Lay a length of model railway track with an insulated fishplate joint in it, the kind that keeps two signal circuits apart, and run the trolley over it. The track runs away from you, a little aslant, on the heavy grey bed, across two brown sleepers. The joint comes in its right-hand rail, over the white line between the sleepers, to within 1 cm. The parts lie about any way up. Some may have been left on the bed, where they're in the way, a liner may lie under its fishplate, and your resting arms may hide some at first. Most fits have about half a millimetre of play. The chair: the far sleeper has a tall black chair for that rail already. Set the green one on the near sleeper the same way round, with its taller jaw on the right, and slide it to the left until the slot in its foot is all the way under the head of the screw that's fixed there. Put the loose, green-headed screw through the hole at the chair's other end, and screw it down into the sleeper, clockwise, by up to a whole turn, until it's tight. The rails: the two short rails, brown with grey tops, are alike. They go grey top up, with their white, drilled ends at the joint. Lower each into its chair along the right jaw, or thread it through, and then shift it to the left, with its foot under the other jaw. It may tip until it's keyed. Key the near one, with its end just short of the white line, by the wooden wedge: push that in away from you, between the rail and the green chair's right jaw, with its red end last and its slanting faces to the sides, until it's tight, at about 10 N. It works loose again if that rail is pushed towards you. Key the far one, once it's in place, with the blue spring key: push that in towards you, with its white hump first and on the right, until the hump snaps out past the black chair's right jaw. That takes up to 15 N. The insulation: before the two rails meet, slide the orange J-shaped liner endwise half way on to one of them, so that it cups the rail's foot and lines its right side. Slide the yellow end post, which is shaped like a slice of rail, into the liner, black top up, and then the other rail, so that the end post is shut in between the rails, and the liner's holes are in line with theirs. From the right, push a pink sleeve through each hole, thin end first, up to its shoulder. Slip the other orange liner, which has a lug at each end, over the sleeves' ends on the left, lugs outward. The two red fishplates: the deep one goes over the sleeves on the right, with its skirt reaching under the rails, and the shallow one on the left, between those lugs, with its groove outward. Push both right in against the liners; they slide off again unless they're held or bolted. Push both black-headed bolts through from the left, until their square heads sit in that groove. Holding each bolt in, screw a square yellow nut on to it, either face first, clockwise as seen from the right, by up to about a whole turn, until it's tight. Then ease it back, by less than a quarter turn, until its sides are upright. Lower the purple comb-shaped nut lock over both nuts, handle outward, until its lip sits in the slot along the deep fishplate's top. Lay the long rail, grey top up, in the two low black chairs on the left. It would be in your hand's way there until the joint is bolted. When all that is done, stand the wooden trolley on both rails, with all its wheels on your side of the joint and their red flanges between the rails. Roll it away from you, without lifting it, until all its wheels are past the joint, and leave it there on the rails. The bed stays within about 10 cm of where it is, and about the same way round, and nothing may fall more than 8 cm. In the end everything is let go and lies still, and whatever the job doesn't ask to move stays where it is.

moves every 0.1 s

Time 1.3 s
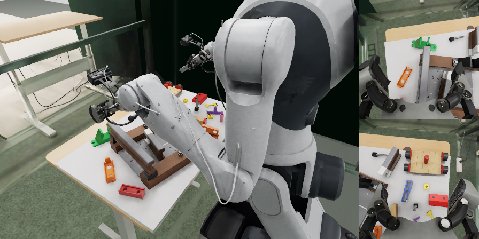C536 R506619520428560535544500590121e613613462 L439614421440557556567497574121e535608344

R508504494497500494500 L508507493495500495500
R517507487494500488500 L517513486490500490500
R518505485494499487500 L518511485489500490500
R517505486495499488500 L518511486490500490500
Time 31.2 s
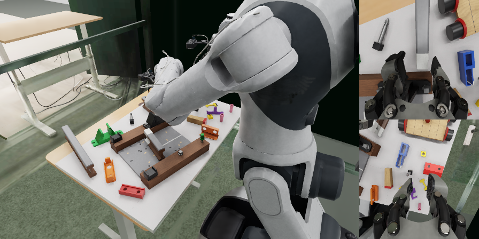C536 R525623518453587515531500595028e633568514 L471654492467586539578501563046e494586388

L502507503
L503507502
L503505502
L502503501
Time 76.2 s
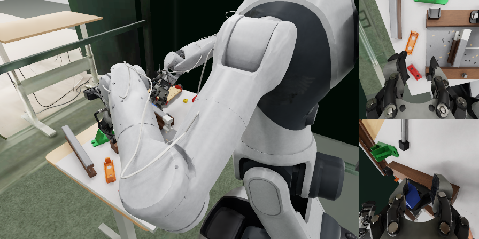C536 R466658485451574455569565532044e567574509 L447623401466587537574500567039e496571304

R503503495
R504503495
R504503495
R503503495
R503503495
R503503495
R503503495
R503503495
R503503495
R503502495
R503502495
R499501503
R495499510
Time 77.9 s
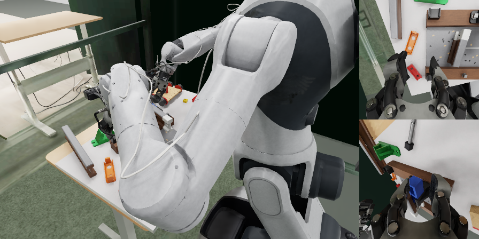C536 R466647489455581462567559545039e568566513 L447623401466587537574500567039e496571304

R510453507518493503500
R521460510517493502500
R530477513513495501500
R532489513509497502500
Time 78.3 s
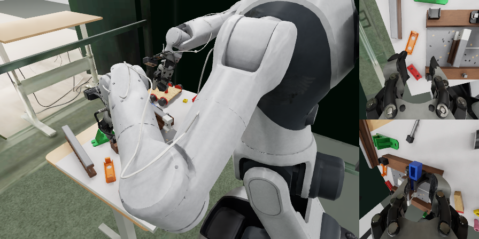C536 R475634491456586475561549563038e576556521 L447623401466587537574500567039e496571304

R535497514507498501500
R523497511505499501500
R523497512505500501500
R530497512506499501500
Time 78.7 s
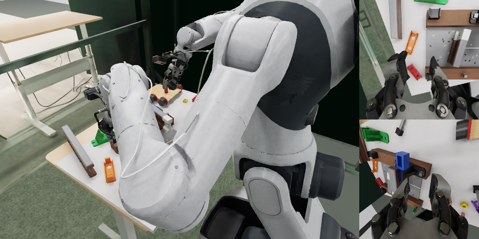C536 R487634494457588480558544568038e587554524 L447623401466587537574500567039e496571304

R535498513507498501500
R523498511505499501500
R523498510505500500500
R529497512506499501500
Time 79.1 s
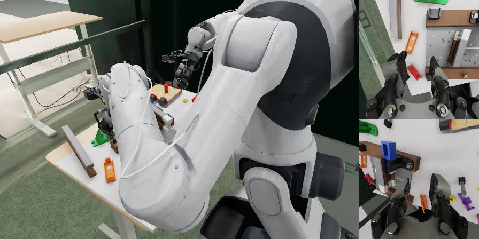C536 R499634496457589485556539573038e597552526 L447623401466587537574500567039e496571304

R535498512506498501500
R523498511505499501500
R523499510505499501500
R529499511507499501500
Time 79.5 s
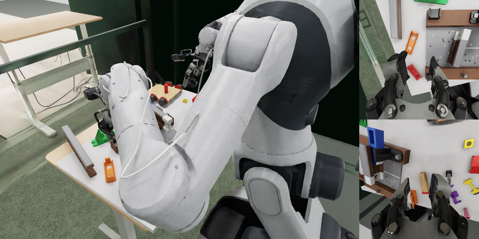C536 R510634499457590491553534578038e608550526 L447623401466587537574500567039e496571304

R535500512507499501500
R523499509504499501500
R520508508506499501500
R523517510510497501500
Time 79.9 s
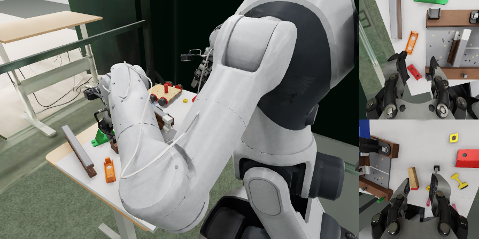C536 R520637502456590498550526582038e617549525 L447623401466587537574500567039e496571304

R529522507510497500500
R519528505510497500500
R510534502510497500500
R506536500509496500500
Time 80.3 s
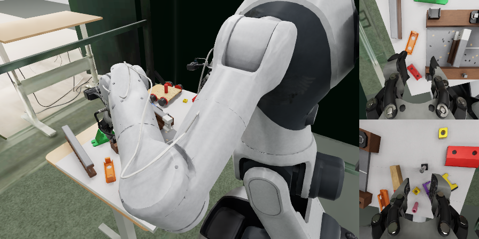C536 R527648504455589509546514588038e618552525 L447623401466587537574500567039e496571304

R505525499506497499500
R503520500505498499500
R498518502506498501500
R500519501505498500500
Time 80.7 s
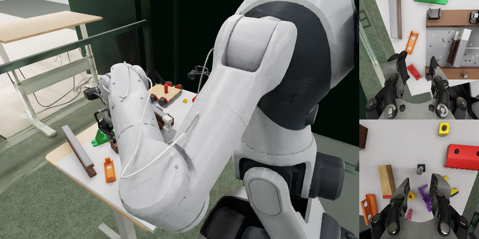C536 R528657504455588515543507590038e613555525 L447623401466587537574500567039e496571304

R500516500504498500500
R500512501503498501500
R500509501503499500500e490501501
R500508502e490501501
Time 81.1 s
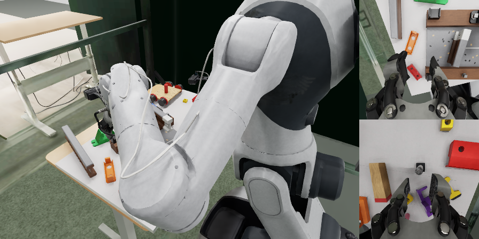C536 R529662503455588517541503591038e609557525 L447623401466587537574500567039e496571304

R496505502503499501500
R497505503503499501500
R500507501
R499505502502499501500
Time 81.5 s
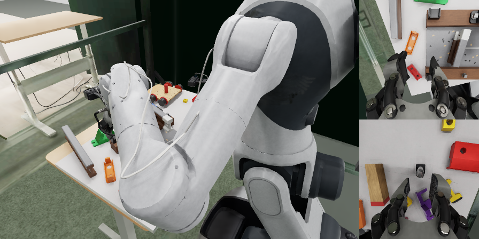C536 R528665504454587519540501592038e607559525 L447623401466587537574500567039e496571304

R499502502
hold
R499500502
R499499502
R498499502
R498499502
R498499502
R499499503
R499499503
R499499502
R499499502
R499499502
R499499502
R495506504500501500500
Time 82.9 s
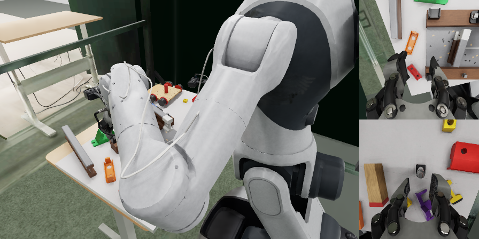C536 R528666504454587519540500592038e606559525 L447623401466587537574500567039e496571304

R493511505500502500500
R493511502
R494509500
R494508501
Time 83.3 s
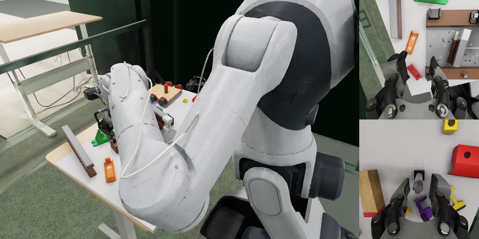C536 R526670505454587520541500591038e603562524 L447623401466587537574500567039e496571304

R495506501
R497503500
R497504500
R496505501
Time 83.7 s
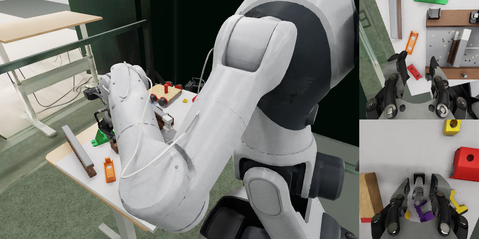C536 R524672506454587520541500591038e602563524 L447623401466587537574500567039e496571304

R496506501
R496504501
R498502500
R500502499
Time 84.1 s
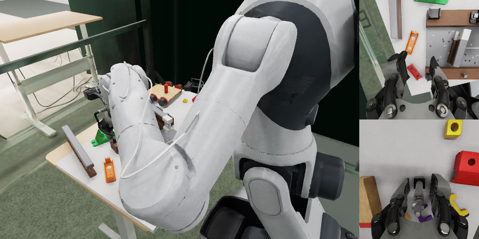C536 R523672506454586520541500591038e601563524 L447623401466587537574500567039e496571304

R501502499500500500462
R501502499500500500462
R502502498500500499476
R502502498499500499479
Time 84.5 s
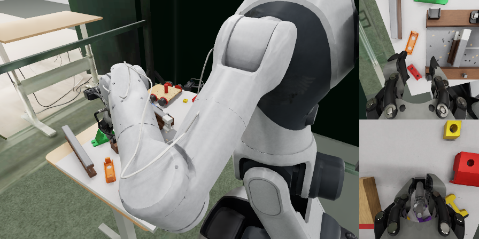C536 R523672507453586521541500591021e600563524 L447623401466587537574500567039e496571304

R502502498499500499480
R502502498499500499480
R502502498
R502502498
R502502498
R502502498
R502502498
R502502498
R502502498
R502502498
R502502498
R502502498
R502502498
R502502498
R502502498
R502502498
R502502498
R497490498
R492477497
R475480498
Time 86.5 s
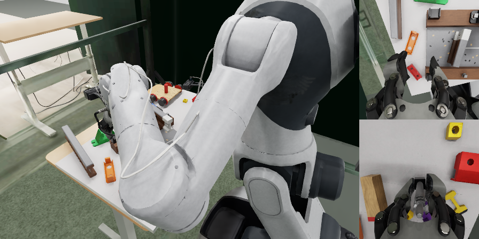C536 R521669505456587520541500591021e599562524 L447623401466587537574500567039e496571304

R463490499
R459496496
R471496497
R472497497
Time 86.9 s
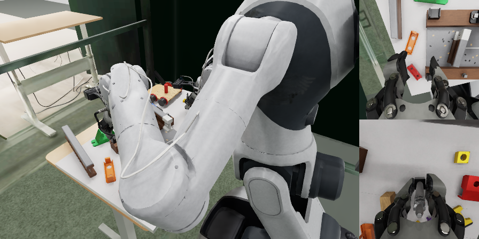C536 R509668504455587520541500591021e590563523 L447623401466587537574500567039e496571304

R467498497
R461497495501499502490
R471497496
R477497497
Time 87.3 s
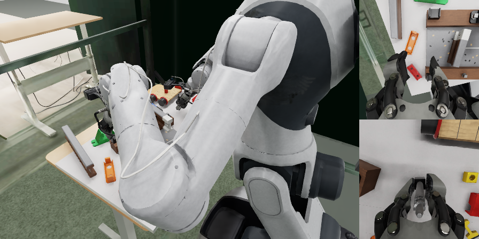C536 R498668502454587520540500591021e581565520 L447623401466587537574500567039e496571304

R479498498
R478497497e482497494
R482497498e484496495
R484496500
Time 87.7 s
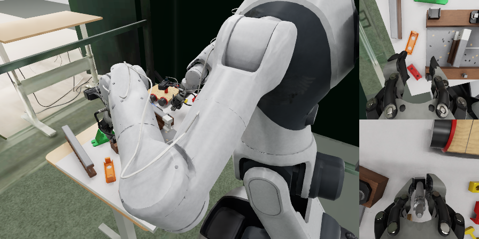C536 R491668501454587520540500591021e576565518 L447623401466587537574500567039e496571304

R488497500
R490498499
R490498499
R489497499
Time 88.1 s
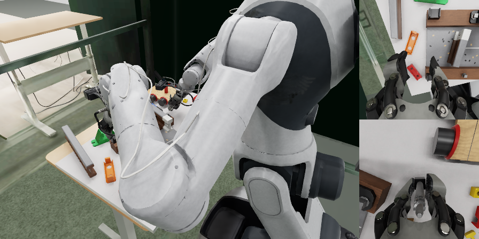C536 R488668501454587520540500592021e573565517 L447623401466587537574500567039e496571304

R490497499
R492498500
R495498500
R497498500
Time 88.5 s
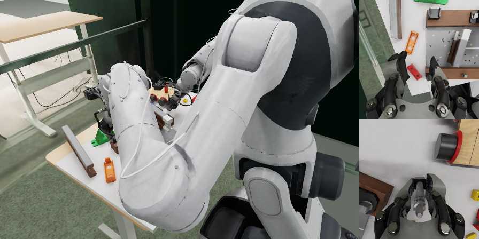C536 R486668501454587520540500592021e572566516 L447623401466587537574500567039e496571304

R497497500
R498497500
R498498500
R497498501
R498498501
R498498501
R498498500
R498497501
R498497501
R498498501
R498498501
R498498501
R498502501
R498505501
R498507500501501501490
R498506500
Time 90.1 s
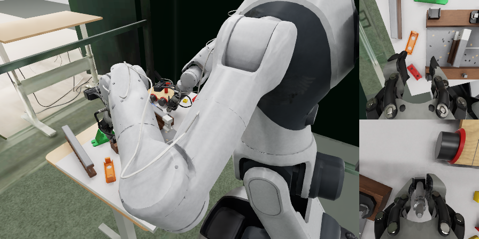C536 R486670501454586521541499591021e571567515 L447623401466587537574500567039e496571304

R498505500500501500490
R498504500
R498505500
R498504499
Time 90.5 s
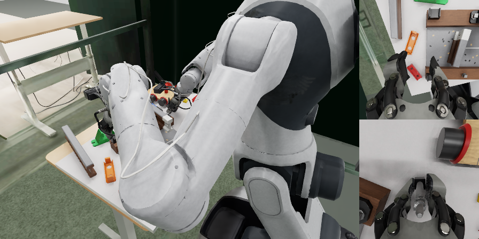C536 R486672501454586521541499591021e570568514 L447623401466587537574500567039e496571304

R498501500
hold
R500500500500500500514
R500500500500500500510
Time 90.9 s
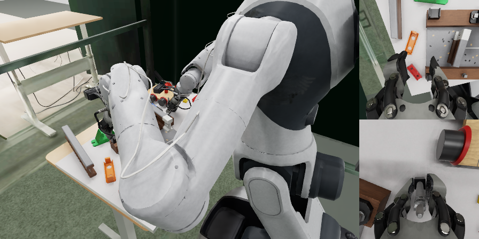C536 R486672501454586521541499591026e570569514 L447623401466587537574500567039e496571304

R500500500500500500508
hold
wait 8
R503495498
R506489497
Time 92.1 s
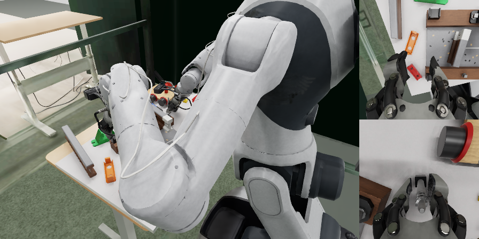C536 R487672500455587521541499591030e571568515 L447623401466587537574500567039e496571304

R512480497
R517474497499500500500
R525481500495496497500
R532491504491492494500
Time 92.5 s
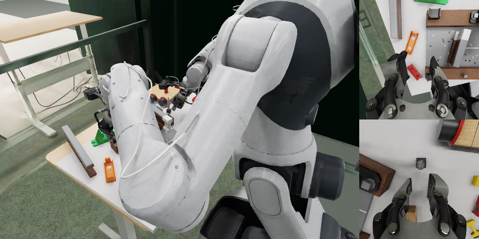C536 R496665497457589513537504593030e578562520 L447623401466587537574500567039e496571304

R527495509494494495500
R527495510495495495500
R532495505492493494500
R527496508494495495500
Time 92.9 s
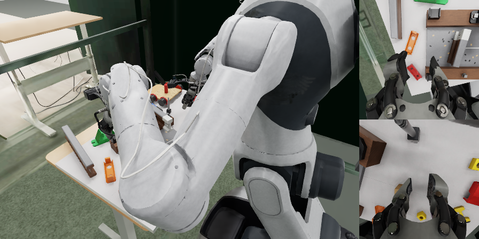C536 R508664499465594499528511595030e586555524 L447623401466587537574500567039e496571304

R527496508494494495500
R532496505492492494500
R527496508494495495500
R527496508494495495500
